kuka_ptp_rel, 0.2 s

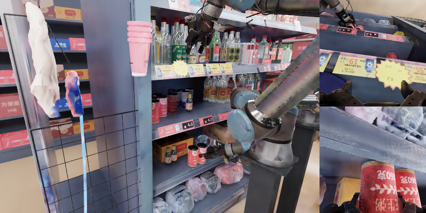R joints 131 0 99 -254 -107 9, 436 161 64, 84 35 -41, -38 92 0, 66. L joints 73 -126 112 -104 -82 -15, 377 362 723, 49 0 -87, -1 100 -1, 88. Camera -201 1040 702, 75 -60 -27, -63 -78 -1

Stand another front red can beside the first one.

R: PTP_REL {A1 0.33, A2 -0.60, A3 1.47, A4 -0.79, A5 -0.24, A6 0.29}
R: GRIP(80.5)
